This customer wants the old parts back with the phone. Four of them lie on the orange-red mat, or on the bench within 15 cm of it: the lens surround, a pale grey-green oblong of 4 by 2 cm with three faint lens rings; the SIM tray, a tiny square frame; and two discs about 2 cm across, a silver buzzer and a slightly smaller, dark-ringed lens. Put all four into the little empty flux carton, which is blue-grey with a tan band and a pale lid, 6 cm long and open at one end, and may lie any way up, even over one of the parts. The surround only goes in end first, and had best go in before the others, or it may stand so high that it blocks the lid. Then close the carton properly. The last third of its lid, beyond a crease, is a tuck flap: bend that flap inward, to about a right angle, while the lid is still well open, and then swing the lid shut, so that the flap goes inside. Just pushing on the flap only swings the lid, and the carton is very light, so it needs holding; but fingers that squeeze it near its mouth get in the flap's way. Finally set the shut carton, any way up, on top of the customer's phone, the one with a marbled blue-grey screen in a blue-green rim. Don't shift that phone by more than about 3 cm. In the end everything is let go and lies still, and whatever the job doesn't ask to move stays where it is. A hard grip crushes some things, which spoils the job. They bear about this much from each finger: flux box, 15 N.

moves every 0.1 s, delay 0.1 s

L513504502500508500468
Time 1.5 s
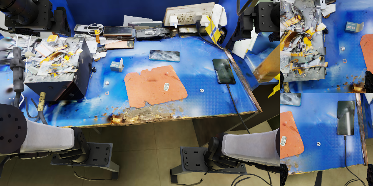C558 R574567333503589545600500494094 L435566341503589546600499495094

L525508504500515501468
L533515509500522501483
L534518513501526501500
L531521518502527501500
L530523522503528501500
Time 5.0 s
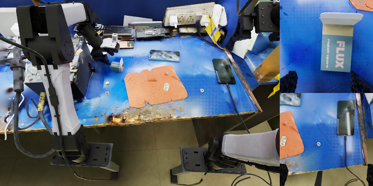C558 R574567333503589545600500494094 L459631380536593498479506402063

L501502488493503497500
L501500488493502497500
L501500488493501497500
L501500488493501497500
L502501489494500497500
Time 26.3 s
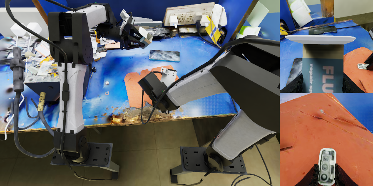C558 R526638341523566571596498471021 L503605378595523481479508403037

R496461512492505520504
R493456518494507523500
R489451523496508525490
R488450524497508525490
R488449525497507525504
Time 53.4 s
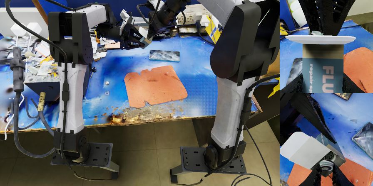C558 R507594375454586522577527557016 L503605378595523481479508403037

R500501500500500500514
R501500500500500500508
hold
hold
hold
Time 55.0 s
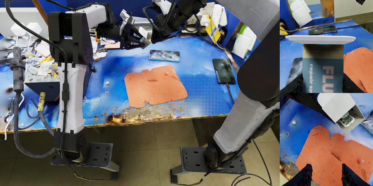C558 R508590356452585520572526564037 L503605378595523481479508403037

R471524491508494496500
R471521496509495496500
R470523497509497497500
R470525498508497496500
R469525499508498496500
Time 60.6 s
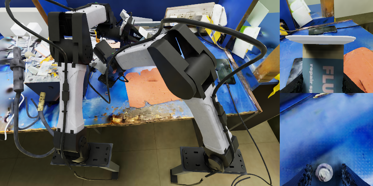C558 R455640351455586525549500587037 L503605378595523481479508403037

R500502498
R500502498
R500502498
R500502498
R500502498
R501502498
R501502498
R501502498
R501502499
R501502499500500500474
R501502499500500500474
R502502500500500499486
R504503501500501499494
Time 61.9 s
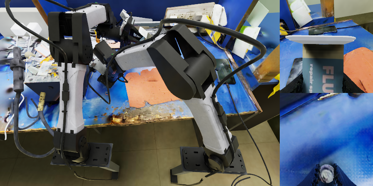C558 R454640350454585524548501588018 L503605378595523481479508403037

R504503501500500498494
R504502501500500498494
R504502500500500498504
R503502500
R503503499
R503503500
R503502499
R503502499
R502502499
R503502499
R502502499
R502502499
R502502499
R502502499
R502502499
R502502500
R502501500
R501501499
R501501499
hold
R502501500
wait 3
R501491500
R501481500
R517465497500499499490
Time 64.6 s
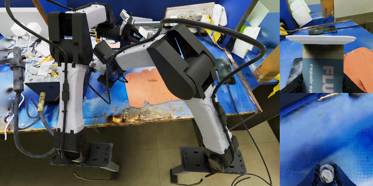C558 R454640350455586524548500588018 L503605378595523481479508403037

R530449494500497500504
R542434493501495502500
R528435501503496506500
R521424505506495510500
R520423503506492512490
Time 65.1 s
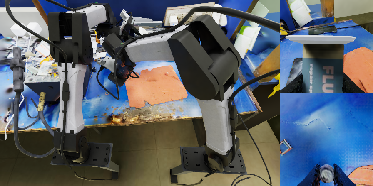C558 R470632347464591520547499588018 L503605378595523481479508403037

R530419500505491511490
R520430503506493512504
R522430504506492512500
R525431502506490512500
R533426504506488512500
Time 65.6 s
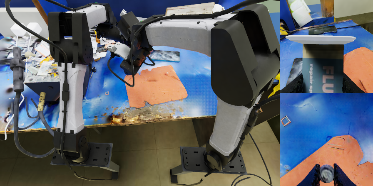C558 R485618346463592515541501591018 L503605378595523481479508403037

R521430508508491513500
R520425511510490514500
R523426514510488514500
R531422519511486515500
R523432518511489515500
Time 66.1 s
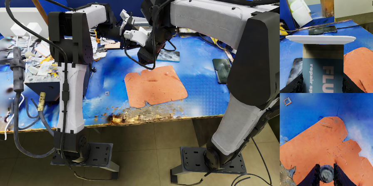C558 R502603352459590513535503594018 L503605378595523481479508403037

R514443518511488514500
R507453518510487513500
R506455525511487513500
R505463524510491512500
R499471522509492512500
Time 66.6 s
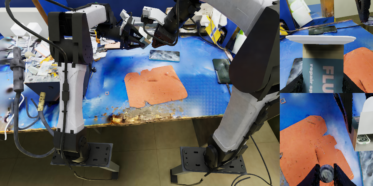C558 R513593361453587515527498596018 L503605378595523481479508403037

R492474520509492512500
R489473523510493512500
R491473524510494512500
R491472521510495511500
R491471518510496511500
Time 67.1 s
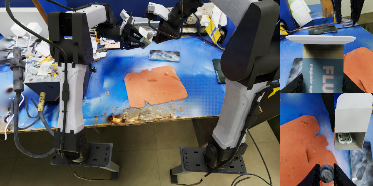C558 R513594367449585512521498598018 L503605378595523481479508403037

R491471516510496511500
R491471516510497511500
R491472517510497510500
R491472517509497510500
R491472514509498510500
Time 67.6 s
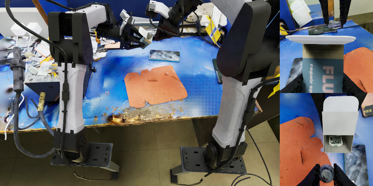C558 R513594371448584513518497598018 L503605378595523481479508403037

R492472511508498510500
R492472508508498510500
R491472508508498510500
R491472508509499509500
R491472508509499509500
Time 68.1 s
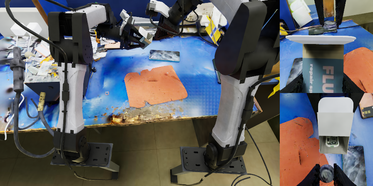C558 R513593371446584512517497598018 L503605378595523481479508403037

R492474508508499508500
R494476507507499507500
R495480506507500505500
R497488503504500503500
R499493501503500501500
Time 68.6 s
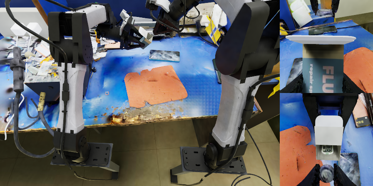C558 R511589373441579515517493598018 L503605378595523481479508403037

R500494499
R500495499
R501496498
R501499498
R500502499
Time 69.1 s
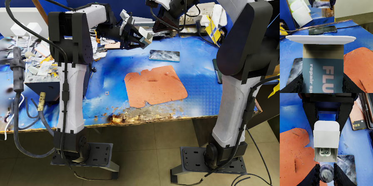C558 R511586373440578518517491598018 L503605378595523481479508403037

R500504499
R501505499
R500505499
R500504500
hold
hold
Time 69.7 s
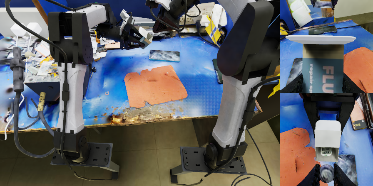C558 R511587373440578517517491598018 L503605378595523481479508403037

hold
R497506501
R494511502
R496511502
R495510503500501501500
R493508503
R493508503
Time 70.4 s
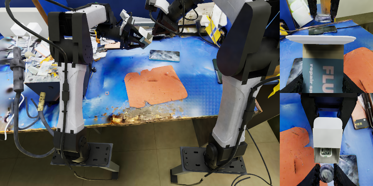C558 R511591374440579517517492598018 L503605378595523481479508403037

R493502502
R493500502
R494502502
R493505501
R493505502500502501500
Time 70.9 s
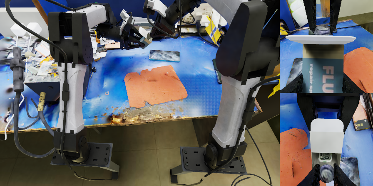C558 R508593374440578517517492598018 L503605378595523481479508403037

R494503501
R497501501501501501490
R498498501501501500504
R499497501
R499496500
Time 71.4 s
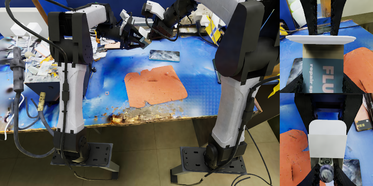C558 R507595375440578517518493598018 L503605378595523481479508403037

R499496500501501500490
R499496500501501500504
R499496500
hold
hold
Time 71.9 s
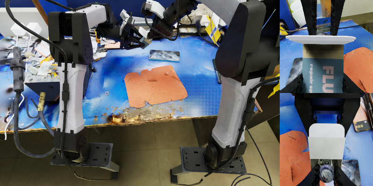C558 R507594375440578518519492598018 L503605378595523481479508403037

R500501500500500500490
R500501500500500500504
R501501500500500500514
R501500499500499500508
hold
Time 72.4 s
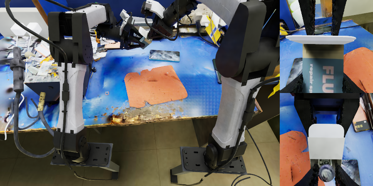C558 R507594375440578519519491598029 L503605378595523481479508403037

hold
hold
hold
hold
R511485495
R523469490
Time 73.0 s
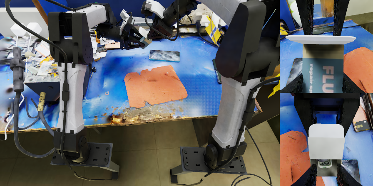C558 R507594375440578518519491598026 L503605378595523481479508403037

R523471476500497500509
R521478462499496499509
R512491456497494499506
R497508456495493499500
R485520460494493499500
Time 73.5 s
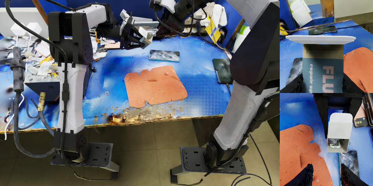C558 R515585364441578519516489598035 L503605378595523481479508403037

R481524465495493499500
R473521472498493499500
R472518478501495499500
R474517482501496498500
R473520484501498498500
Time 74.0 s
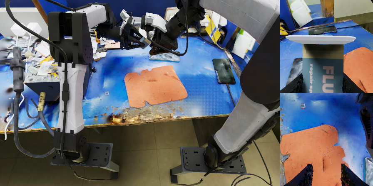C558 R505594348441581507504495600035 L503605378595523481479508403037

R472521486500499498500
R473522487500499498500
R471521489500499498500
R470522490500500498500
R471521491500500498500
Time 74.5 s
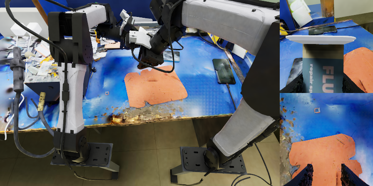C558 R493602340444583502497496600035 L503605378595523481479508403037

R469524491500500498500
R468527493499500498500
R469529494498500497500
R467534496497500496500
R466541497496500495500
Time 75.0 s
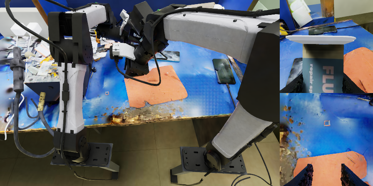C558 R481607333444583500491494599035 L503605378595523481479508403037

R467541497497500495500
R466539500497499496500
R465536503498499496500
R466533507499500497500
R473525508
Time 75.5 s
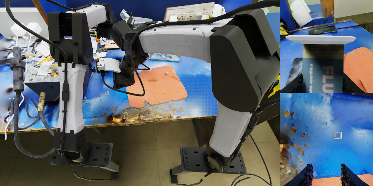C558 R469620329449586493485499599035 L503605378595523481479508403037

R478521511500501498500
R480520514
R480521515499501498500
R484524511498500497500
R486522509498500497500
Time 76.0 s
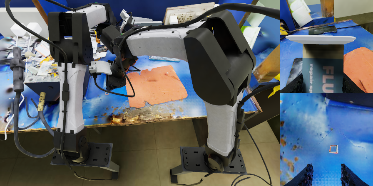C558 R462623332449586493484498599035 L503605378595523481479508403037

R489521507498500497500
R490520505498500497500
R491521504498500497500
R490521504498500496500
R492521504498500496500
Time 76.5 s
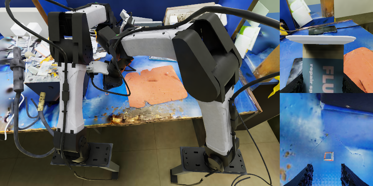C558 R459625334449586493483498598035 L503605378595523481479508403037

R494520504498500496500
R498519502497501496500
R499518502497501496500
R499518501497501496500
R499518501497501496500
R500518501497501496500
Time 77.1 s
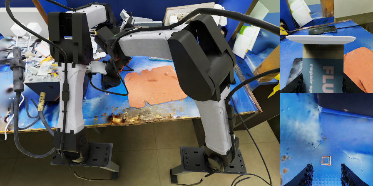C558 R457626335449586493482498598035 L503605378595523481479508403037

R501517500497501496500
R502511499498501497500
R501504499
hold
hold
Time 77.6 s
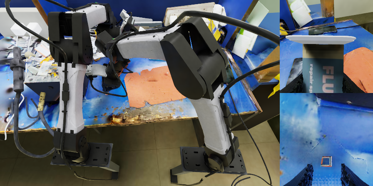C558 R457630335451587491483500599035 L503605378595523481479508403037

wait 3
R499508500
R499515499
R498520498499500501500
R498524499
R499524499
